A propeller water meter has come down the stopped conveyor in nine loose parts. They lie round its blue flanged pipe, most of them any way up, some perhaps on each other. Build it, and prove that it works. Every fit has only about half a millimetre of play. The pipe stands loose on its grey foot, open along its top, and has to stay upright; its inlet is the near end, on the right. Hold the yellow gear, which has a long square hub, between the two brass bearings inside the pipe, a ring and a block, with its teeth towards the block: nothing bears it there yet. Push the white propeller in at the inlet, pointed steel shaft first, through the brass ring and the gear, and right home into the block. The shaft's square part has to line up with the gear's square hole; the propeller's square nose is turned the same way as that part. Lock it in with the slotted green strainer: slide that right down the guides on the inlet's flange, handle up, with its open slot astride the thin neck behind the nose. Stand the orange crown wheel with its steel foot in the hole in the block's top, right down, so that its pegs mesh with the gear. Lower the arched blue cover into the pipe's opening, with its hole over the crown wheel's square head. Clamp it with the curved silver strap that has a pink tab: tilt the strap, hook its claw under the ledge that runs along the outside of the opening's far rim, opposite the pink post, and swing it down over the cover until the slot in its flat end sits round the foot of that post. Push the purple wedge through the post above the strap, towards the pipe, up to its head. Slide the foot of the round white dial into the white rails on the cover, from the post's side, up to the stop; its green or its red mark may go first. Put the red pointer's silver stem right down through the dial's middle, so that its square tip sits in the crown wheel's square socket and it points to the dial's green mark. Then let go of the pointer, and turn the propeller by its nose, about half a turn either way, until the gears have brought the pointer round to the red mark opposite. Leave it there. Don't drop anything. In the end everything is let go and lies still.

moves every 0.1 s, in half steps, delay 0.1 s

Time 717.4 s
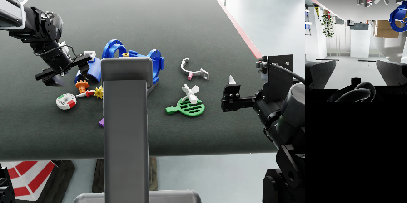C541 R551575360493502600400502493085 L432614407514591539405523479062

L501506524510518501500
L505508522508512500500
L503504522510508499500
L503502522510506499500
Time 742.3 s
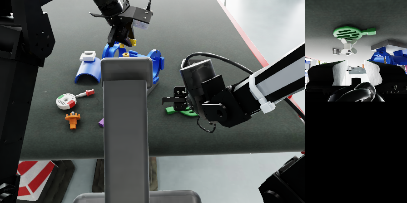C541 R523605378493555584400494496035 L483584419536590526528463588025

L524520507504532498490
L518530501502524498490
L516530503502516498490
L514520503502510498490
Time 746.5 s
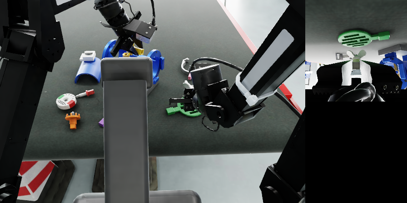C541 R528609384493554584400493496015 L487594420540589522544460581025

R502488494
hold
R502494504
R500492504
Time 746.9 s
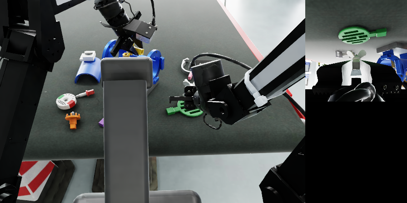C541 R528609383493556583400494495015 L487594420540589522544460581025

R500492504
R500492504
R500494504
R500494504
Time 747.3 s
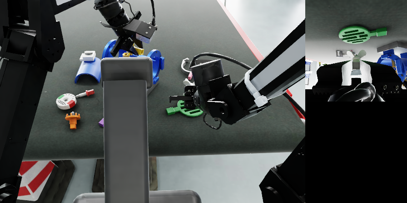C541 R528608383493555583400494496015 L487594420540589522544460581025

R500496502
hold
hold
hold
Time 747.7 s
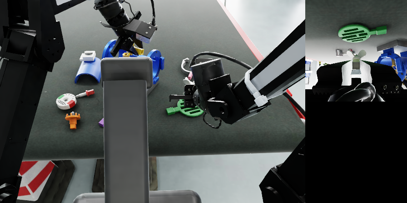C541 R528608384493554584400492496015 L487594420540589522544460581025

hold
R502500504502490506490 L498510500
R504498508503478510490 L496522500
R501496510503466514490 L496526500
R495494510503458516490 L498520504
R494496508505456518490 L498508506
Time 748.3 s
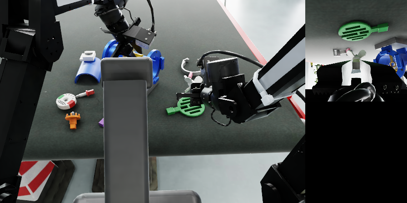C541 R531607387474551582404483480015 L486599420540589521544461581025

R492498506505454518490 L496500506
R492498504505454518490 L496498504
R492494506505454518490 L496500502
R492492506505454518490 L498502502
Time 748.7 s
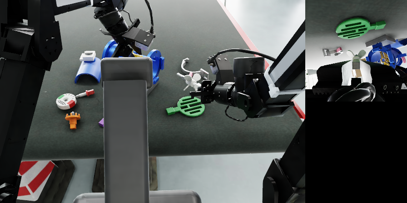C541 R532607389452546575412473461015 L486600421540589522544461581025

R492492504505452518490 L498504502
R492496500503452518490 L500506502
R492498496503454520490 L500508500
R492500494503454522490 L500508500
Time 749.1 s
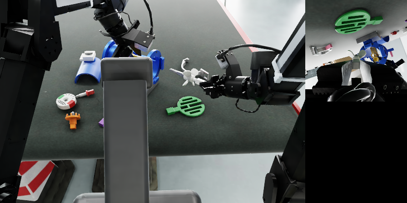C541 R534605393429535560430466437015 L485602421540589521544461581025

R494498494503454522490 L500506500
R492496492501456520490 L502504502
R490496491501460520490 L502506502
R481500489499472516490 L502506502
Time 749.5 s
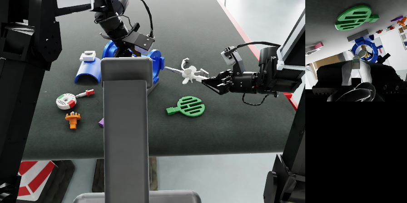C541 R534605395414527544448462423015 L486604421540589522544461581025

R475500488497484512490 L500504500
R474498492498490508490 L502502500
R476496497498490508490 L502502500
R478498499498492508490
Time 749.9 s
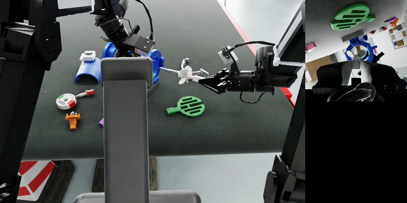C541 R531605396412526541452462421015 L486605421540589522544461581025

R482500495498494508490
R488500491498494508490 L500504500
R493500490496496506490 L502508500
R493502488496494506490 L502506500
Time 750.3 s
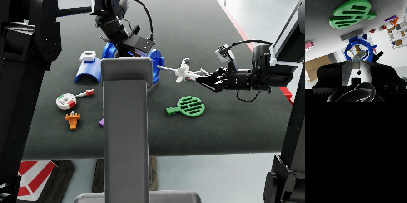C541 R530604397412525540453462420015 L486606421540589522544461581025

R493502488496494506490
R493502488496494506490
R495500490498496506490
R496498494
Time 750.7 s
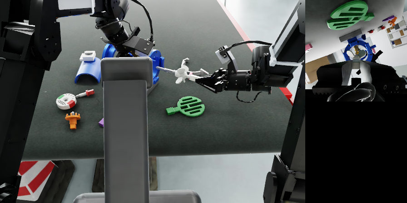C541 R529605396411524539455460421015 L486606421540589522544460581025

R496498496
R498500498
hold
hold
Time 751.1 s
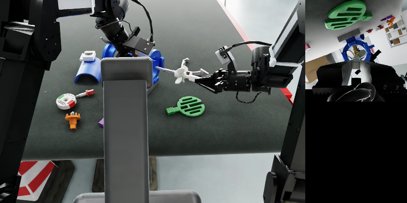C541 R529604395410523538456460420015 L486606421540589522544460581025

hold
hold
R488500505 L500498500
R477500513 L500496500
R471502518 L502496500500502498490
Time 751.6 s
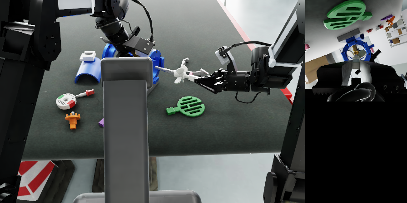C541 R527604396410522537457459420015 L486606421540589522544460581025

R473504520500502496490 L502494500
R479502521 L500496500
R483500519 L500496500
R485502519
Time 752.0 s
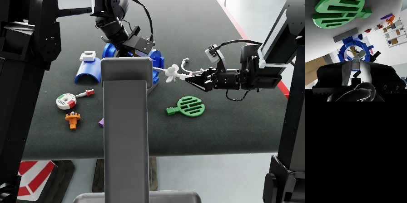C541 R521604398410523536457459419015 L486606421540589522544460580025

R487502519
R487502519
R487500517
R483500519
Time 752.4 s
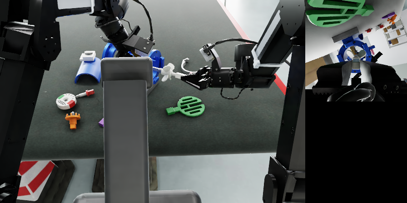C541 R518605400410523537457459420015 L486605421541589522544460580025

R481500519
R489500515
R491500514
R489500513
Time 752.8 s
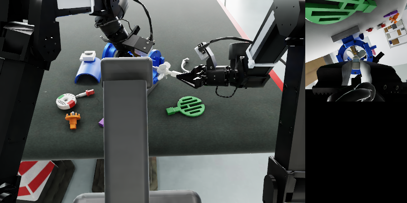C541 R516605402410523537457459420015 L486605421541589522544460580025

R489500515
R489500515
R489500513
R489502515
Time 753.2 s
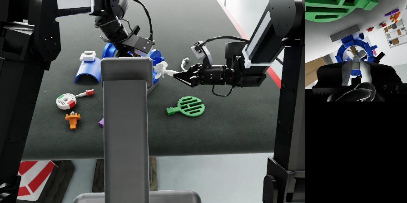C541 R513604403410523537457459420015 L486605421541589522544460580025

R493502512
R497500510
R500500508
R502502506
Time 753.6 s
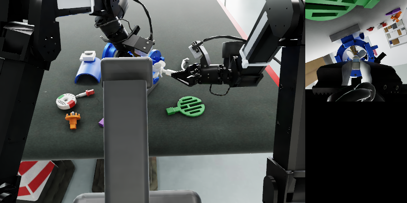C541 R512605404410523537457459420015 L486605421541589522544460580025

R502500506
R502500506
R502502506
R502500506
R502500504
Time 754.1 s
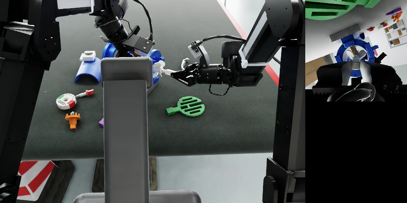C541 R511604404410524537456460420015 L486605421541588522544460580025

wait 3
R498502504
R492502506
R488502507
R487500509
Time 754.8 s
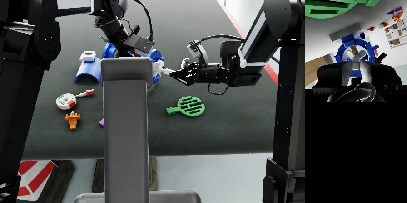C541 R510604405410524537456460420015 L486605421541588522544459580025

R487500509
R485500511
R481500513
R479500515
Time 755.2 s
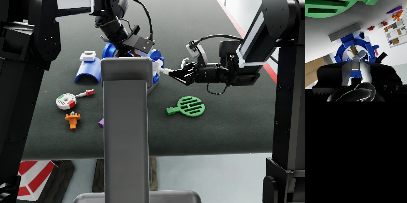C541 R508604406410524537456460420015 L486605421541588522544460580025

R485502509
R489500509
R487500509
R487500509
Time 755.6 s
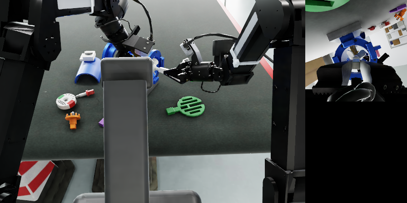C541 R506605407410524537456459420015 L486605421541588522544459580025

R485500509
R483500511
R485500511
R492498506
